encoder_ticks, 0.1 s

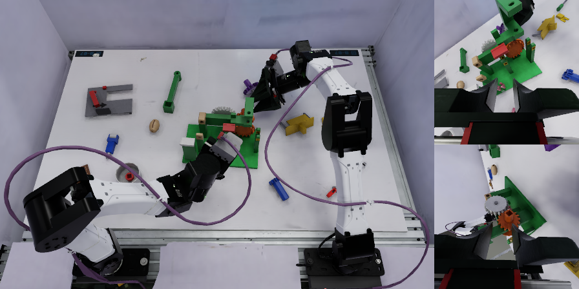R joints 8 144 125 -62 -63 14, 450 -87 115, -6 89 -45, -5 -45 -89, 43. L joints -61 86 35 30 -36 6, 283 15 134, 87 -39 -30, -47 -83 -29, 33. Camera -155 3 955, 48 2 -88, 0 -100 -2
2139,3682,3470,1338,1333,2202,43,1351,3030,2451,2391,1643,2115,33

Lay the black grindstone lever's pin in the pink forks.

2136,3681,3461,1354,1346,2203,42,1381,2951,2416,2214,1765,2086,43
